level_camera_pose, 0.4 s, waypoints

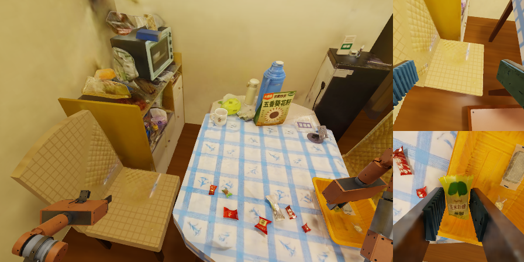R 520 675 333, -1 100 2, 99 1 15, 26. L -377 665 350, 1 68 73, 100 0 -1, 88. Base. Camera 791, 0 67 74, 100 0 0
R630669333499600502599501515026 L406666338501568573600500499088 B500500500

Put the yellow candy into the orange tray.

R645683349500600501599501486015
